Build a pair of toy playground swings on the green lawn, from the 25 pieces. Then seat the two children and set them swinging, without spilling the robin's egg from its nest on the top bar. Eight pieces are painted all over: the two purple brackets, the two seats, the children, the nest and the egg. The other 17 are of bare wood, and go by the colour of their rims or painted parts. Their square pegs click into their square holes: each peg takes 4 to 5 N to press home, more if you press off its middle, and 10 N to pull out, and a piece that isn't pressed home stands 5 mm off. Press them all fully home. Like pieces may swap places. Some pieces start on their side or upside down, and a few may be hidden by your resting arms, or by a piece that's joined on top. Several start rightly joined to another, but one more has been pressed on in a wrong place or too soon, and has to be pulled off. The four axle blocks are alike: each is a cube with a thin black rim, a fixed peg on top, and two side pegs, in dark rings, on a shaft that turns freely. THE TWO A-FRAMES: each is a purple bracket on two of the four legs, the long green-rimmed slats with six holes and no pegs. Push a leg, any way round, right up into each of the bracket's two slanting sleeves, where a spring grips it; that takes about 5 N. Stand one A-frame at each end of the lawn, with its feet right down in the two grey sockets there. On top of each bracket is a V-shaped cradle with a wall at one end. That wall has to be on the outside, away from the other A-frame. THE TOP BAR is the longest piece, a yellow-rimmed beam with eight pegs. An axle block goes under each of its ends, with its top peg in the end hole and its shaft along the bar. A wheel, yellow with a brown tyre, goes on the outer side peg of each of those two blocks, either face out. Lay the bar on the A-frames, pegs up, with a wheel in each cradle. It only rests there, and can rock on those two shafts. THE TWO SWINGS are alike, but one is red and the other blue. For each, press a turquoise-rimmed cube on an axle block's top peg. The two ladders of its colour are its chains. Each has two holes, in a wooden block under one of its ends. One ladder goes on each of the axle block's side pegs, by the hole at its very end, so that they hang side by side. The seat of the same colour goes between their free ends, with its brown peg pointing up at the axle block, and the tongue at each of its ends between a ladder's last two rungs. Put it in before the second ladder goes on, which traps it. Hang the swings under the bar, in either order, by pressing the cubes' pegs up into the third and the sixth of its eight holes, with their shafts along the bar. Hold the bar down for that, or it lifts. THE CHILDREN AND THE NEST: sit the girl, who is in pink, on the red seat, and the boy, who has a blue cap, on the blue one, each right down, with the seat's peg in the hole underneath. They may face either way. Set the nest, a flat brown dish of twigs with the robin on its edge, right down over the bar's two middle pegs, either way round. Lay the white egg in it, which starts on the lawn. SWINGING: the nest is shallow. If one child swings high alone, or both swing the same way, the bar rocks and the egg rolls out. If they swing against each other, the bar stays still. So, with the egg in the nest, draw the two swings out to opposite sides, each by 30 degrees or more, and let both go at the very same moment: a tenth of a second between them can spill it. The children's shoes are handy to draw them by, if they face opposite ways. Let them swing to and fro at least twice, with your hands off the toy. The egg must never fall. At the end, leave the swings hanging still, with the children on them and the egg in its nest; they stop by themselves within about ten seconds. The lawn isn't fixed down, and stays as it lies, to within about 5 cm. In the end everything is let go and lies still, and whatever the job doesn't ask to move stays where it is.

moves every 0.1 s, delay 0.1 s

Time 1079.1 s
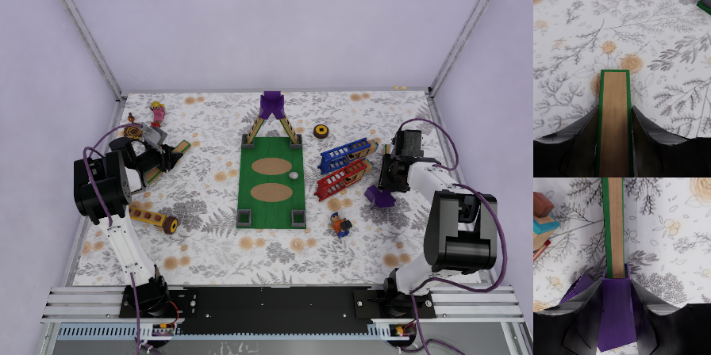C560 R587729372510589544597500478025 L422733410559527576579500439031

R493428506504496500490 L519443486515515505490
R488425506503493501490 L528447479518519505490
R484431501501491502490 L535455472518521505490
R483444496498491502490 L534462474516519504490
R480451491496489502490 L537464473517519504490
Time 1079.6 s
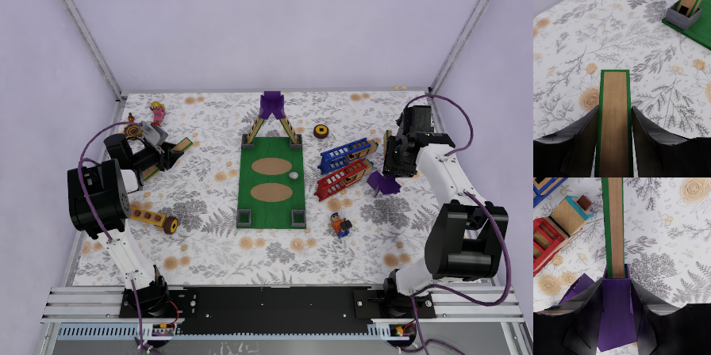C560 R583708374505590543598504482025 L429721402568522570569511429031

R477453491496488502490 L537463473518519505490
R475455492496487503490 L537463472519518505490
R472459492495486504490 L538462472520518505490
R470464490493485504490 L538464471521518505490
R467465488493484505490 L538466470520518504490
